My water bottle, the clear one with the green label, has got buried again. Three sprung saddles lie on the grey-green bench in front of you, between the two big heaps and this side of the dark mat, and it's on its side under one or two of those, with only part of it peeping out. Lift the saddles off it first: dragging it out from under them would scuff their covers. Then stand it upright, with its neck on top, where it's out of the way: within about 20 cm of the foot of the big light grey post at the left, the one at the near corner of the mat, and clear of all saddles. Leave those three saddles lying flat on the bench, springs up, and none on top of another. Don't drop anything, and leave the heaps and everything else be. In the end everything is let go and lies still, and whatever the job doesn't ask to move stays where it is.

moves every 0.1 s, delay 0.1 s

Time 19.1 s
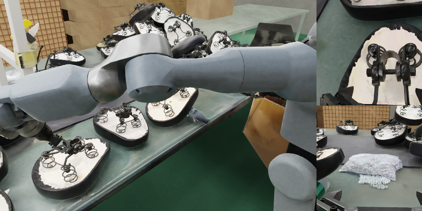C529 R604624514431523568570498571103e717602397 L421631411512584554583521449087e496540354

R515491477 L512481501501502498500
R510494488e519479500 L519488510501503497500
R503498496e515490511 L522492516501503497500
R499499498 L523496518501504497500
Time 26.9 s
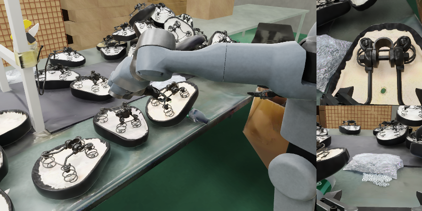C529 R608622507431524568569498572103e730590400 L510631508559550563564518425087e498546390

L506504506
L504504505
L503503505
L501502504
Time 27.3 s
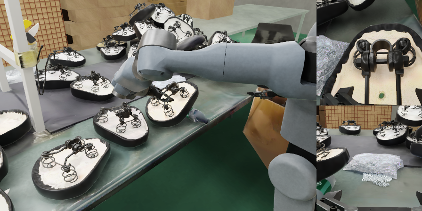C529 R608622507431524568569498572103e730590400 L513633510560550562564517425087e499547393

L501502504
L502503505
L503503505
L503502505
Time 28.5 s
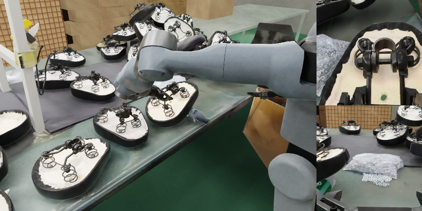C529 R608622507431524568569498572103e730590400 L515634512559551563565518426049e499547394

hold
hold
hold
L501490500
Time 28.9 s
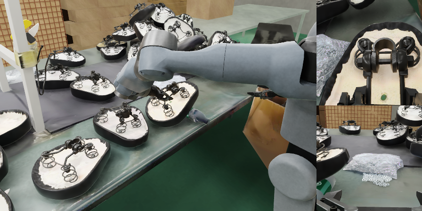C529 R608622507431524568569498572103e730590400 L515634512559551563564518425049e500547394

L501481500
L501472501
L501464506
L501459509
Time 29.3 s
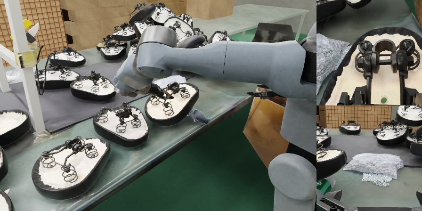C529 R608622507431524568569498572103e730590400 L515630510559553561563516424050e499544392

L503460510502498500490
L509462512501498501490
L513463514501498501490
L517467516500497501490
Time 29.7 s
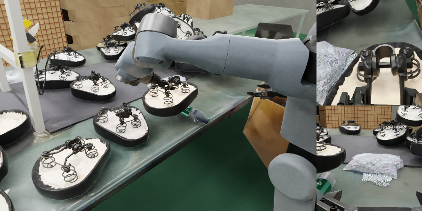C529 R608622507431524568569498572103e730590400 L516621511557554561565515425049e498537389

L519470516500497502490
L522473517500497502490
L524475518499497502490
L525479518499497502490
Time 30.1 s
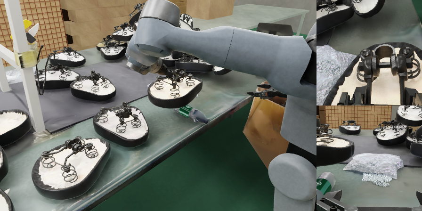C529 R608622507431524568569498572103e730590400 L523613517552559561568515428049e499529390

L525480519500498501490
L525483519500498501490
L526483520501498501490
L527482520501498501490e504496509
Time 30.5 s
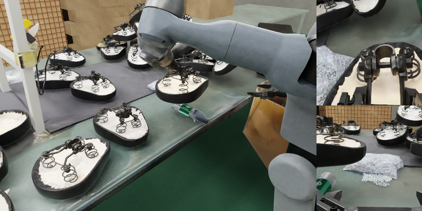C529 R608622507431524568569498572103e730590400 L532611521548563560570513430049e501525393

L526484520
L526486520502499501490
L526489518501498501490
L527489518501498500490
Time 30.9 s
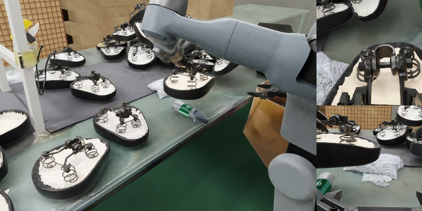C529 R608622507431524568569498572103e730590400 L542610527545566560572514432049e503524399

L527487520501499500490
L525488520501499501490
L524489520
L524488520502498500490
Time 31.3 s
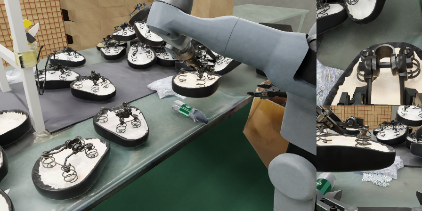C529 R608622507431524568569498572103e730590400 L553610533543568559573513433049e506523405

L525489519501498500490
L525490519501498501490
L525491519
L524491519501499500490
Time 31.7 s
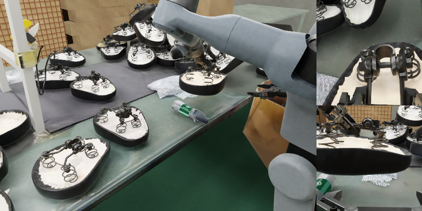C529 R608622507431524568569498572103e730590400 L563610538540570559574513434049e510523412

L523492519500498500490
L522493521e510507517
L522494521502498500490e510509516
L521498520
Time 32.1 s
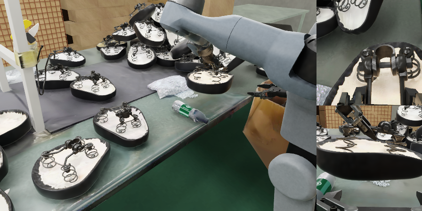C529 R608622507431524568569498572103e730590400 L573612543539571558575513435049e515525420

L521499519501498500490
L518504518
L515507517
L511511515
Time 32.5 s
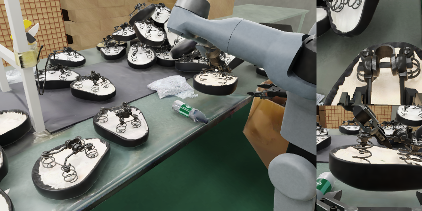C529 R608622507431524568569498572103e730590400 L581617548537572558576512436049e519529426

L509513514
L503506511
L501505509e501514503
L501504510e500516502
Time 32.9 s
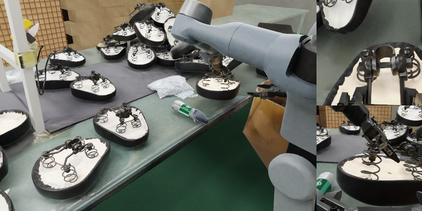C529 R608622507431524568569498572103e730590400 L585625550538572558576512436049e522535430

L503506509
L502499508
L500496509
L498498508
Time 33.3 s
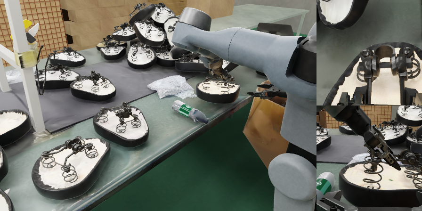C529 R608622507431524568569498572103e730590400 L586630551538572558576512436049e523540431

L499499507
L500499506e499510499
L500497507e499510499
L499496507
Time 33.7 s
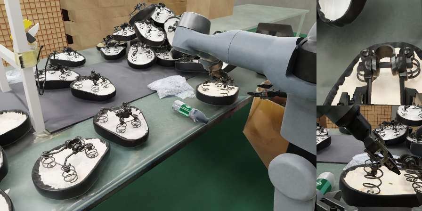C529 R608622507431524568569498572103e730590400 L586633551537572558576512436049e523543431

L499495508
L499494508
L500492507
L500491507
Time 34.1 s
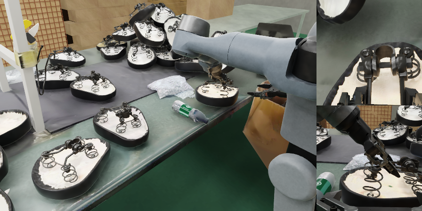C529 R608622507431524568569498572103e730590400 L586635551537572558576512436049e523545431

L500491507
L500491507
L500491507
L500490507
L500492505
L500493504
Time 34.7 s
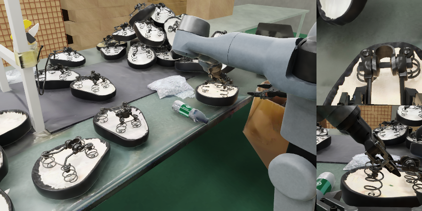C529 R608622507431524568569498572103e730590400 L586634552537572559576513436049e523545431

L500494504
L500494503
L500494503
L501494503
L500497503502500500490
L500499503503500500490
L500502502504500499490
L501504500503500499490
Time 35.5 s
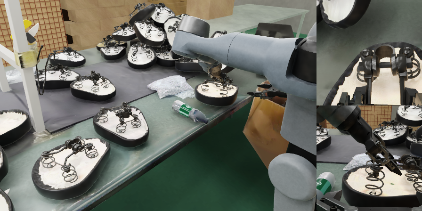C529 R608622507431524568569498572103e730590400 L585634553537570561576515437049e523545431

L500505499503500500490
L501504500503500500490e496511495
L501504500503500499490e496512495
L502503500503500498490
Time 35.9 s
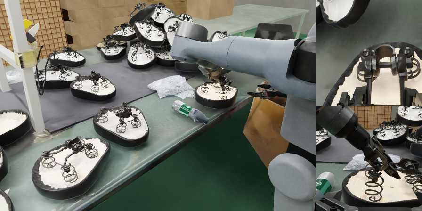C529 R608622507431524568569498572103e730590400 L585637553537568564576517437049e521549430

L502501501504500499490
L501502501
L501503500
L501503501502501499490
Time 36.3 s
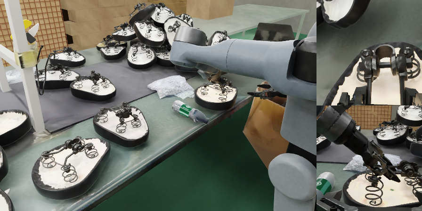C529 R608622507431524568569498572103e730590400 L585639553538565566577518438049e521552429

L500503502
L499505501
L499504501
L500500500
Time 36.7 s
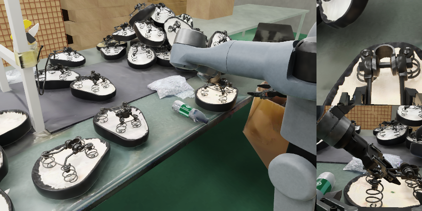C529 R608622507431524568569498572103e730590400 L586640553539564566576518438049e521553428

hold
hold
hold
L500500500500500500524
L500500500500500500524
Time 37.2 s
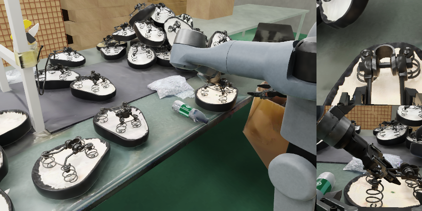C529 R608622507431524568569498572103e730590400 L586640553539564567576518438050e521553428

L500501500500500500520
L499506497499500500507
L499507496
L499507496
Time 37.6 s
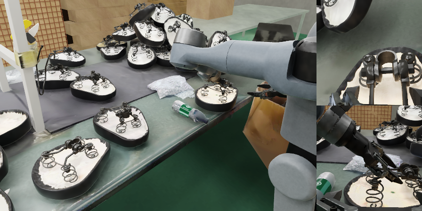C529 R608622507431524568569498572103e730590400 L586638554539562568576519438071e521553429

L499507496
L499507496
L499507496
L499506497
L499504498
L499502499
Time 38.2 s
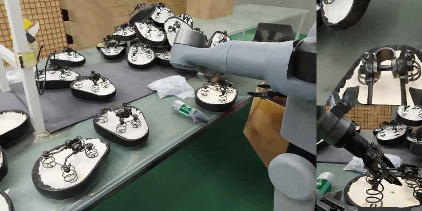C529 R608622507431524568569498572103e730590400 L586640554539563567576518438072e521553428

L499502499
L499502499
L500502499
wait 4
L496494493
L492487487
L491481484
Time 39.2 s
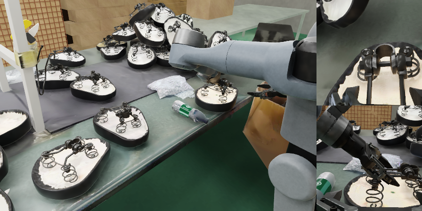C529 R608622507431524568569498572103e730590400 L584639551539563567576518438072e519552427

L494479482
L494479481499497499507
L493479482499494499507
L494479482498491498517
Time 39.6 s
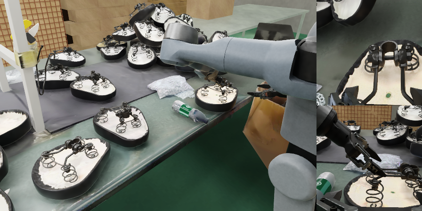C529 R608622507431524568569498572103e730590400 L578632545536564568579518441075e513547420

L492480482497487497513
L492483482496485497516
L493487481496484496510
L492490482496484496509e495491492
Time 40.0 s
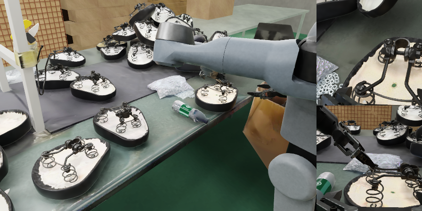C529 R608622507431524568569498572103e730590400 L572626538523567571591512459093e508545413

L492494481495484497505e497488496
L489493483496483498505
L490495482496483497500
L491497482496483497500
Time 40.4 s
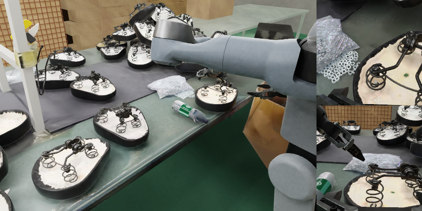C529 R608622507431524568569498572103e730590400 L565624531506571570599506484101e506543410

L491498483496483497500e501494502
L490499483496483497500e502494503
L488499484496483498500
L489502484496483497500
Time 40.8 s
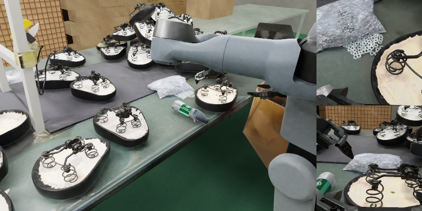C529 R608622507431524568569498572103e730590400 L559624524491576564599502511102e506543410

L490505484495483496500
L489509483495483496500
L488511484496482497500
L488516485496483498500
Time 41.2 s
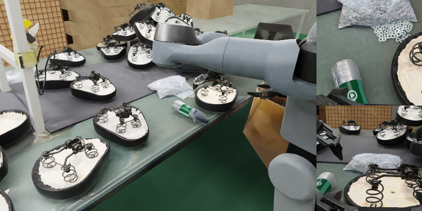C529 R608622507431524568569498572103e730590400 L553627516479581555593500537102e507545412

L489519487496485498500e505498509
L490520489497488498500e505493508
L490515493498491499500
L493513494498493499500
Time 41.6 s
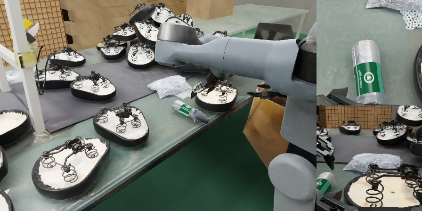C529 R608622507431524568569498572103e730590400 L548635511471584546584499555102e509546415

L497508496499496499500
L499508497499497499500e504491506
L498508497499496500500e504489507
L496505499499497501500
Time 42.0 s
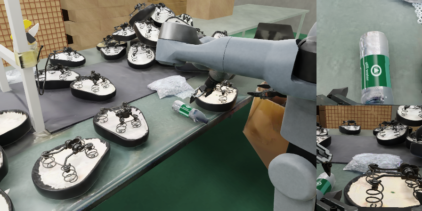C529 R608622507431524568569498572103e730590400 L547639509469585542580499560102e510546416

L497505498499497500500
L498506498
L499506497499498499500
L499506498499497499500e502496503
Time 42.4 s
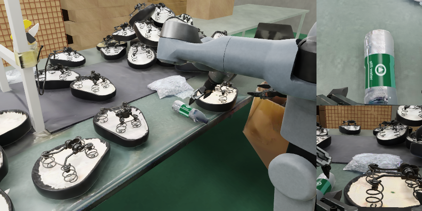C529 R608622507431524568569498572103e730590400 L546641508468586540578500563102e511545417

L498505499e502495504
hold
hold
hold
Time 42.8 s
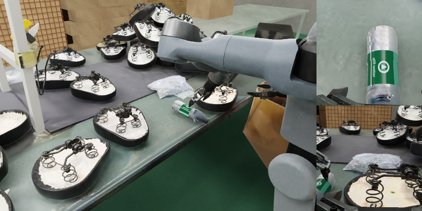C529 R608622507431524568569498572103e730590400 L545643508467586538576500565102e511545418

hold
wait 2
L497509504500499500488
L493519509500499500488
L490526510500499500491
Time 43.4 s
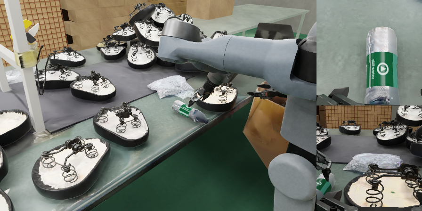C529 R608622507431524568569498572103e730590400 L544645509467586539576500565096e512546419

L489525510
L490523509
L491522509
L492519508
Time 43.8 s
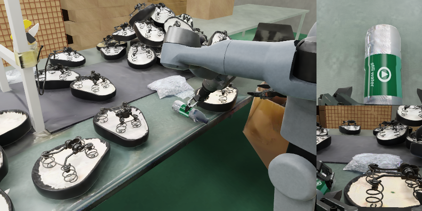C529 R608622507431524568569498572103e730590400 L540655514467586539575499566091e514551421

L493516506
L494513505e505501506
L495513504e505500506
L496506503500500501460
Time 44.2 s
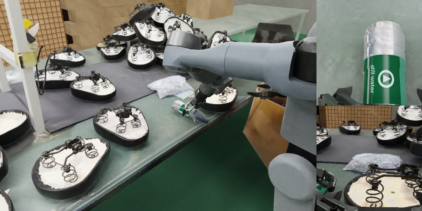C529 R608622507431524568569498572103e730590400 L538661516467586538575499566091e515553422

L498502501500499500460
L501501500500500500460
L501501500500500500460
L501501500500500500460
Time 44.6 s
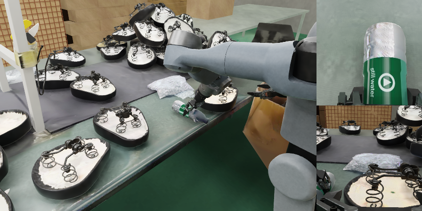C529 R608622507431524568569498572103e730590400 L537662517467586538575499566055e516553423

L501501500500500500460
L501501500500500500460
L501491500
L501481499
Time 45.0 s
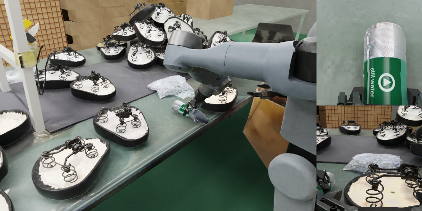C529 R608622507431524568569498572103e730590400 L537662517467586538575500566055e516553423

L499471500
L498468501501502501490
L494470498500503503490
L492471496499504504490
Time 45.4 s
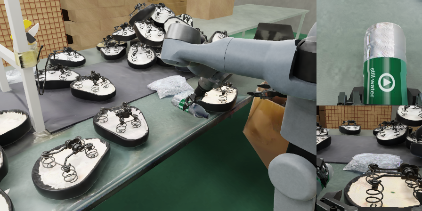C529 R608622507431524568569498572103e730590400 L536652516466586538576501565055e514547421

L487474494499506505490
L483477491499507506490e489488485
L489487494499504504490e493496490
L499495499
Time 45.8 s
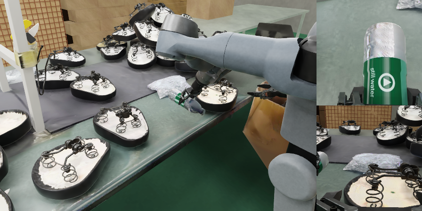C529 R608622507431524568569498572103e730590400 L530644513463584539580508560055e511542417

L503497502
L501497501
L501497501
L501497501
L501498501
L500498501
L500498501
L500498501
L500498501
L500498501
L500498501
L500498501
hold
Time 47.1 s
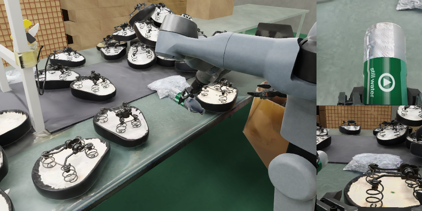C529 R608622507431524568569498572103e730590400 L530643513463584539580508559055e510542416

hold
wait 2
L489492493499504505490
L477485487498509509490
L479487488498507508490
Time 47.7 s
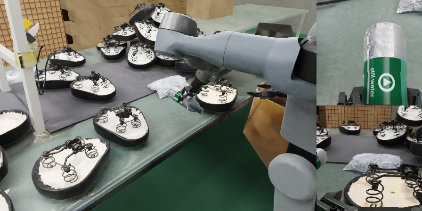C529 R608622507431524568569498572103e730590400 L527640511460582541582512555055e509539415

L481489488498507507490
L478486486497510509490
L478488487498506508490
L482488488498507507490
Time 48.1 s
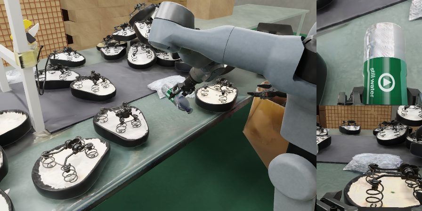C529 R608622507431524568569498572103e730590400 L518634507455578543586524545055e506533408

L478486485497510509490
L478488487498507508490
L481489488498507507490
L478486486497509509490
